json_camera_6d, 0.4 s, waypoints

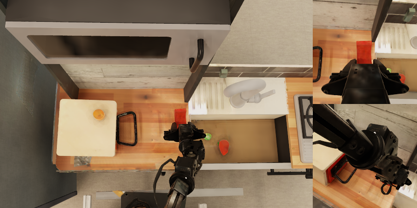R 68 62 743, -3 -38 93, 100 -4 1, 31. Camera 997, 5 -21 -98
{"arm": {"position": [0.068, 0.062, 0.743], "rotation": [-0.035, -0.926, -0.376, 0.999, -0.042, 0.011], "gripper": 0.031}}

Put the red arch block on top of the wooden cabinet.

{"arm": {"position": [-0.072, 0.068, 0.680], "rotation": [0.012, -0.927, -0.375, 1.000, 0.021, -0.020], "gripper": 0.000}}
